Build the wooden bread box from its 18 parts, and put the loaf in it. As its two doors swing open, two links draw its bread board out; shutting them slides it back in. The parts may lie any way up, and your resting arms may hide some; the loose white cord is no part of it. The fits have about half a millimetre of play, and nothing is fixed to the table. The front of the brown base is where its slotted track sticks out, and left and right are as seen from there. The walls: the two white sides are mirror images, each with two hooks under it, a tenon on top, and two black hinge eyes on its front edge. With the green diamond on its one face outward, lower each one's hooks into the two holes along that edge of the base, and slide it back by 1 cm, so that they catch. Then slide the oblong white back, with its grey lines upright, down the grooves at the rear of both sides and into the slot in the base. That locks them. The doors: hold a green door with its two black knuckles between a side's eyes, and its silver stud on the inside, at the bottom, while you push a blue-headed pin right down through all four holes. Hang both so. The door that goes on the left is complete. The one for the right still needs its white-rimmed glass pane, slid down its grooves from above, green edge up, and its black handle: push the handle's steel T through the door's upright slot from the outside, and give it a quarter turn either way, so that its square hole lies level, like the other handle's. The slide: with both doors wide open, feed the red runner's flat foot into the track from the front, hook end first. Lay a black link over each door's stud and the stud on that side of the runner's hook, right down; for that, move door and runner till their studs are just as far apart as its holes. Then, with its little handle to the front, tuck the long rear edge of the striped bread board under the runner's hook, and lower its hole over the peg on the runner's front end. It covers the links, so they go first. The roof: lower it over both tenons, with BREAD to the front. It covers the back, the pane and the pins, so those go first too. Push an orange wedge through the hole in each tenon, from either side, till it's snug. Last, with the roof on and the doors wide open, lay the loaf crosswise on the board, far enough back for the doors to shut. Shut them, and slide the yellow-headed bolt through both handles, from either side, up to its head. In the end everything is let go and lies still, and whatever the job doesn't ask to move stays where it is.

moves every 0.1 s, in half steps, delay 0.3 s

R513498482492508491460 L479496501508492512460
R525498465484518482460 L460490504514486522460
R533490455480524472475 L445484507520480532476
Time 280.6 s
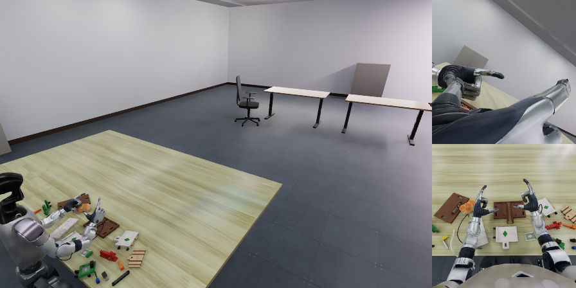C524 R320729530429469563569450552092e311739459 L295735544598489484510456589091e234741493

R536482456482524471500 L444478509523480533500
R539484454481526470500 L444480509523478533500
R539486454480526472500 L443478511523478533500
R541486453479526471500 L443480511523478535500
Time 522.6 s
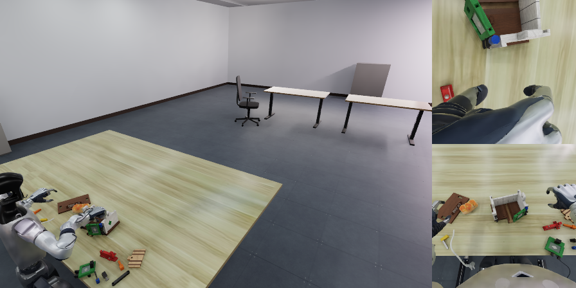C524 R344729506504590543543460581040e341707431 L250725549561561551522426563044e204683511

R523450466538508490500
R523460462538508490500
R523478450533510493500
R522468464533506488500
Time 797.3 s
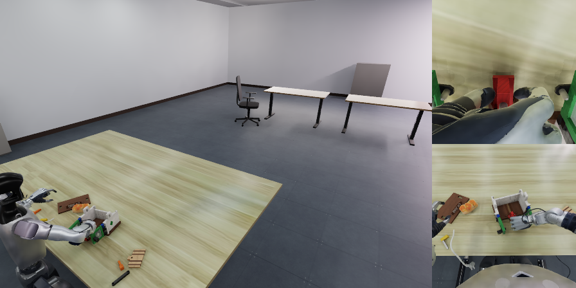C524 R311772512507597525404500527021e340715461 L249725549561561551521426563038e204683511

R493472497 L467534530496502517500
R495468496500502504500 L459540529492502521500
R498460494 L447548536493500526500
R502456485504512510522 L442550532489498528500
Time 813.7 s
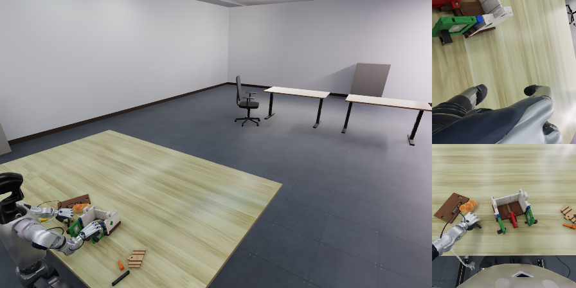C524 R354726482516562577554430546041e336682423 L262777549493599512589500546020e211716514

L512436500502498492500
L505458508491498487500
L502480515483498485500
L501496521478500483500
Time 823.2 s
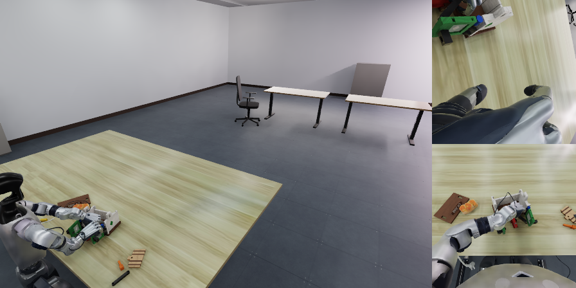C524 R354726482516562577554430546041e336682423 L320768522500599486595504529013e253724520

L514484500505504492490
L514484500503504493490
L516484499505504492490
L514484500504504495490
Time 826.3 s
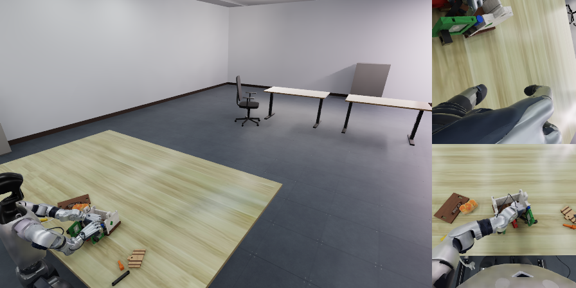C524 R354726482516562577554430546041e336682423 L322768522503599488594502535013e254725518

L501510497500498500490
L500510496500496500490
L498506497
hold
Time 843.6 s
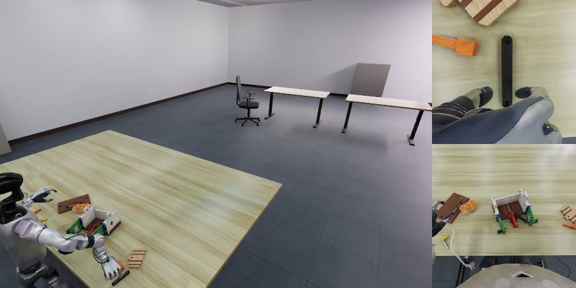C524 R382770447507599511578502438025e344705439 L250725549561561551521425563041e195711484

R504498500
R504498500
R503496501
hold
hold
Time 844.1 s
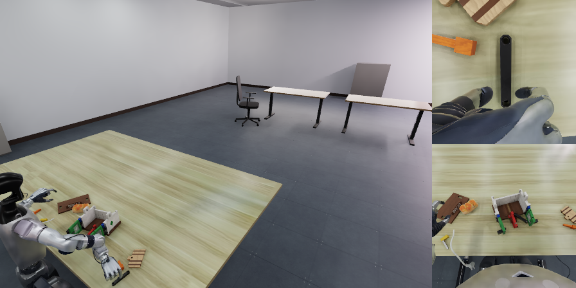C524 R382770447507599511578501438025e344705439 L250725549561561551521425563041e195711484

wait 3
R501512502
R501522502
R504526500
R505524497
R503518498
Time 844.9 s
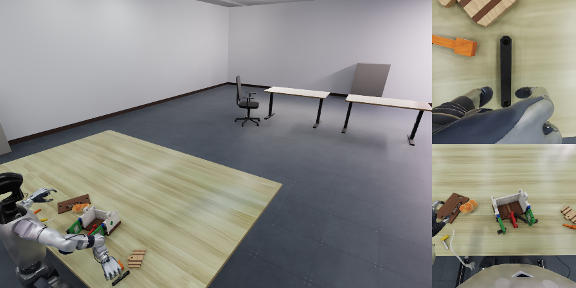C524 R382770448508599511579501438025e344706440 L250725549561561551521425563041e195711484

R502516496
R501516494
R501520497
R501518497
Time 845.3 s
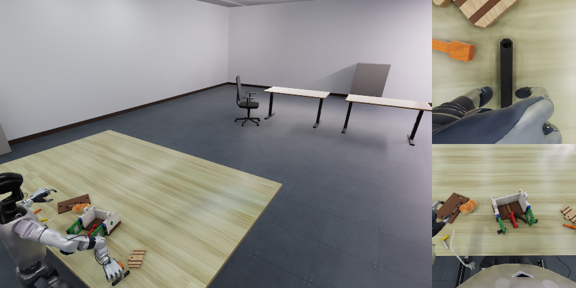C524 R383774448508599511579501438025e344709442 L250725549561561551521425563041e195711484

R501512494
R501506494
R500504496
R500504496
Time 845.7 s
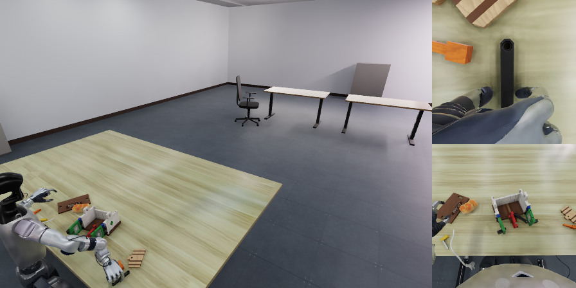C524 R383777448508599511579501438025e343710443 L250725549561561551521425563041e195711484

R500502496
R500502496
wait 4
R500504500500500500492
R500506500500500500492
R500506500500500500479
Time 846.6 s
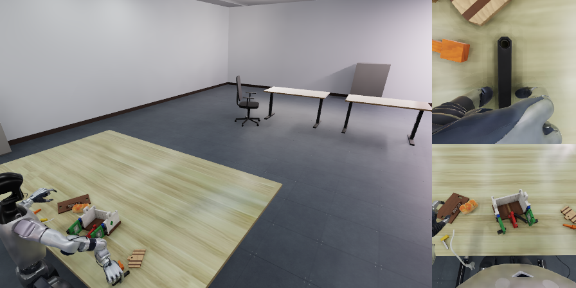C524 R383777448508599511579500438025e343711443 L250725549561561551521425563041e195711484

R498504501500500500483
R498502501501500502489
R498502501501500502489
R498502501501500502489
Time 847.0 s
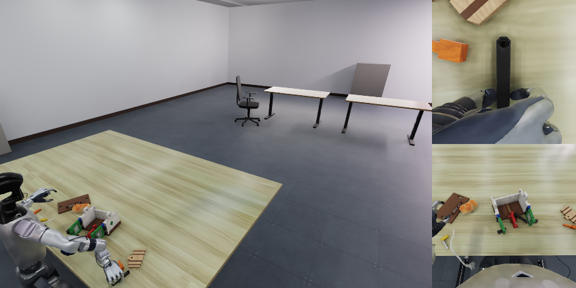C524 R383778448508599511579500438013e343711443 L250725549561561551521425563041e195711484

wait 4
R497476499
R497448499
R494422499
R494412502
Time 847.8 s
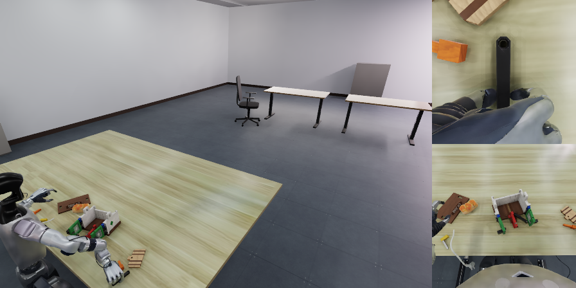C524 R383777447508599511579500438013e343709442 L250725549561561551521425563041e195711484

R483412514500484500490
R471416528500470500490
R463438545501458502490
R460456552503454501490
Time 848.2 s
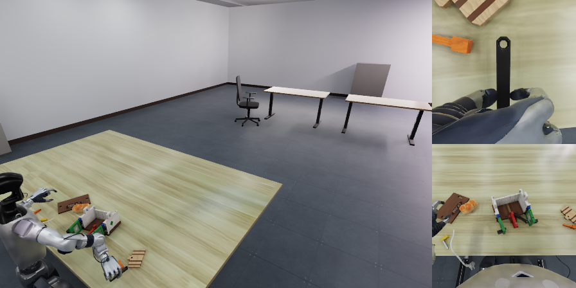C524 R383763445508599510579499438013e344701437 L250725549561561551521425563041e195711484

R462468555502452499490
R467468552501452494490
R470470553501452494490
R473472551501452494490
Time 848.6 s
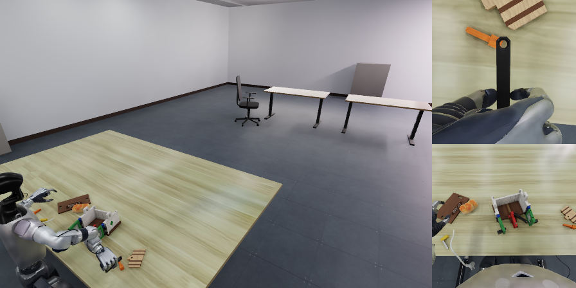C524 R377755451503599511590502456013e343694433 L250725549561561551521425563041e195711484

R475472549502452496490
R475474547502452496490
R476474544503452493490
R476476544503450493490
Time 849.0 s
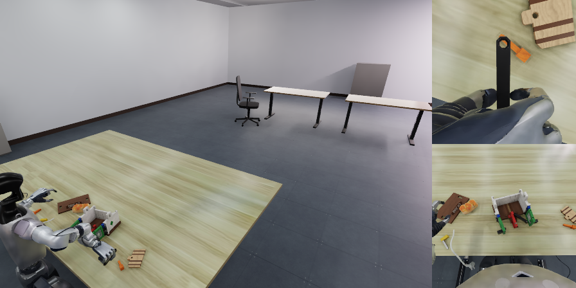C524 R370752458500599512598503482013e342691431 L250725549561561551521425563041e195711484

R476476544503450493490
R477476546504450495490
R476478544504450495490
R476478544504450495490
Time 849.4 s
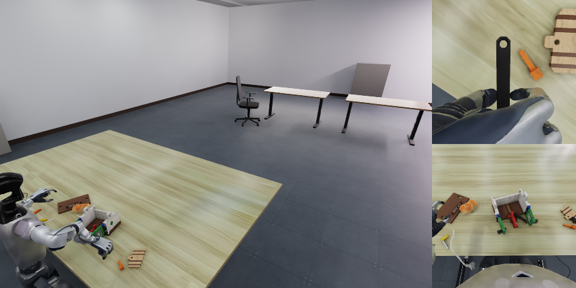C524 R365749465496599512599503513013e341689430 L250725549561561551521425563041e195711484

R474478545504450495490
R474478548504450495490
R474478545504454495490
R478480540506458494490
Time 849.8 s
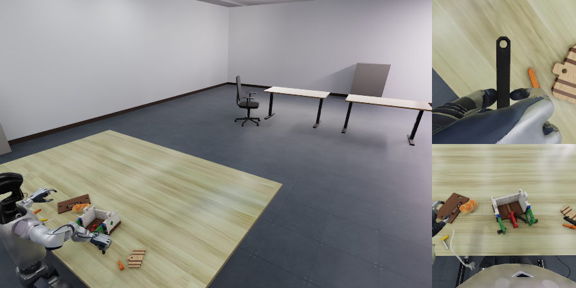C524 R360747471492599510592504539013e340687428 L250725549561561551521425563041e195711484

R482482535506464494490
R490486525506478494490
R491488523504482495490
R491488520504484495490
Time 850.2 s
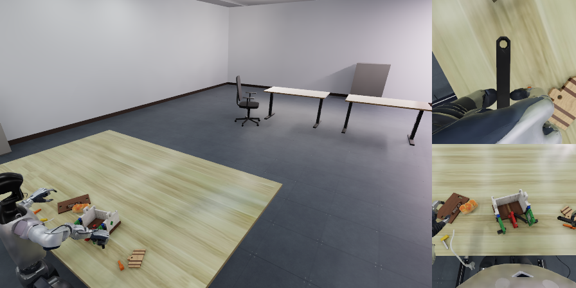C524 R356745476490599509580503560013e339685427 L250725549561561551521425563041e195711484

R488488522505480497490
R489488524505480497490
R489488524505480497490
R491488520504484495490
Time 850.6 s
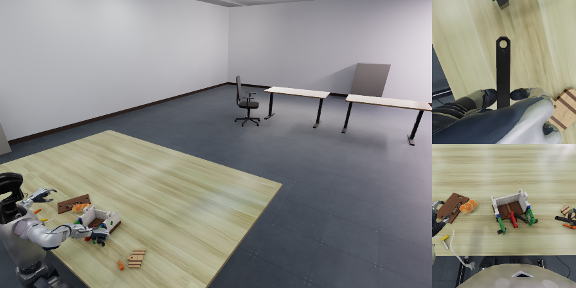C524 R355745478489599508575503566013e339685427 L250725549561561551521425563041e195711484

R495488515504488495490
R499490513504494495490
R500490512505496497490
R502490511505498497490
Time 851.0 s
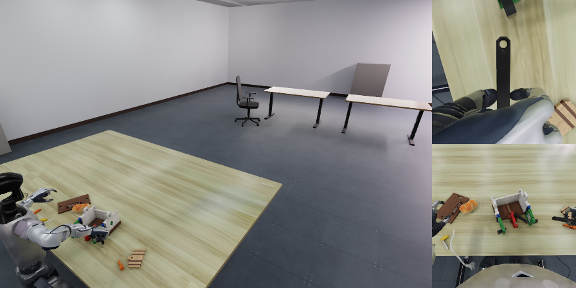C524 R353744480488599507569503572013e339685427 L250725549561561551521425563041e195711484

R504490510505498497490
R504490510505498497490
R503490508505498497490
R502492506
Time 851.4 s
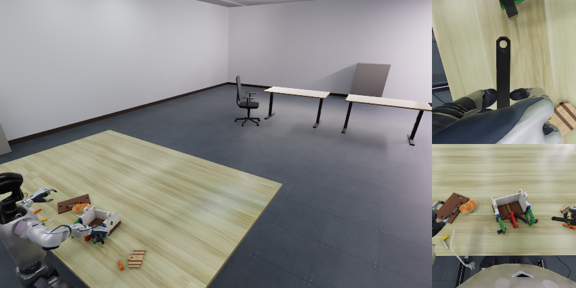C524 R352744480488599506568504573013e339685427 L250725549561561551521425563041e195711484

R500494504
hold
hold
hold
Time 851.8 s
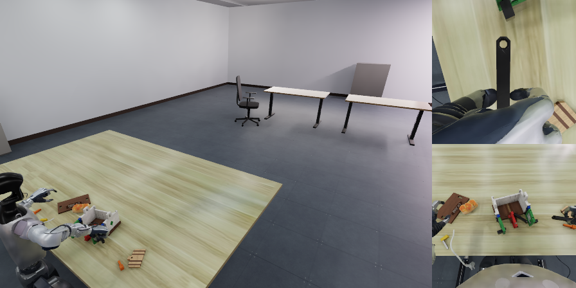C524 R353743481489599508568501574013e339685427 L250725549561561551521425563041e195711484

hold
R487500513500484500490
R475498528500468500490
R464496540500456500490
R462496541499454498490
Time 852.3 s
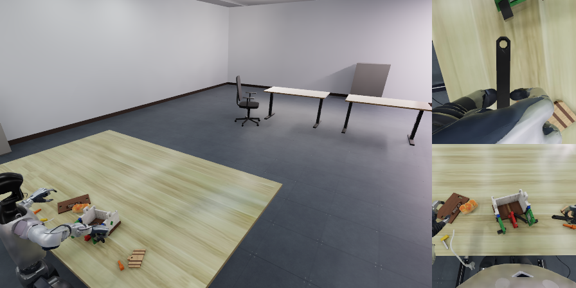C524 R353743482490599508567501575013e339685427 L250725549561561551521425563041e195711484

R462496541499454498490
R460496542499454498490
R461496544500454500490
R460498545500454500490
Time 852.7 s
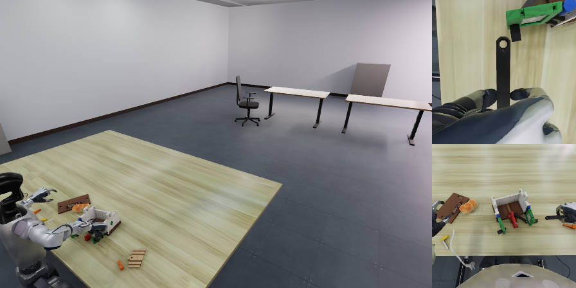C524 R345742489488599505544501590013e340687429 L250725549561561551521425563041e195711484

R460498545500454500490
R456498547499454498490
R456496547499456498490
R455496548499456498490
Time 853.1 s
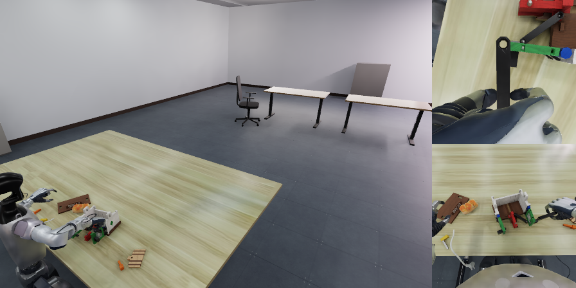C524 R339742496486599503521500598013e342689432 L250725549561561551521425563041e195711484

R456496550500456500490
R452498552500456500490
R452498555500456500490
R450498556499456498490
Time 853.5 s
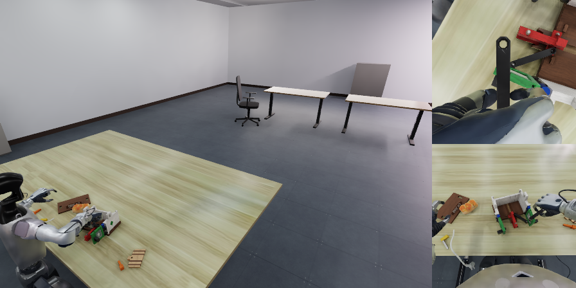C524 R330741504486599499493500600013e345693440 L250725549561561551521425563041e195711484

R450502556499456498490
R448504557497458499490
R469504537497472499490
R469510534498474501490
